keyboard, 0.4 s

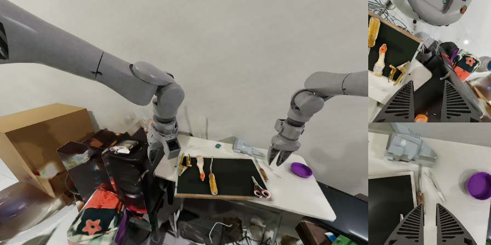R 440 524 533, 2 99 10, 99 0 -14, 30. L -92 434 462, -15 95 28, -89 -1 -45, 72. Base. Camera 616, 0 49 87, 100 -1 0

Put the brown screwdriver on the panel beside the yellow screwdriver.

L> z3 B -3 -14 2.3
